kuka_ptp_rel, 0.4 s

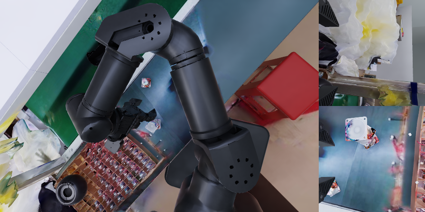R joints -114 -57 111 -128 -127 89 -28, 267 -270 115, -7 -18 -98, 94 -33 -1, 61. L joints 3 13 35 -144 8 63 -43, 481 349 240, 94 -23 -25, -24 -97 -2, 108. Camera 94 -336 853, 16 6 -99, -96 -24 -17

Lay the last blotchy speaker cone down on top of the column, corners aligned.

R: PTP_REL {A1 3.17, A2 -11.12, A3 -1.07, A4 -9.44, A5 42.01, A6 -1.33, A7 37.24}
R: GRIP(62.0)
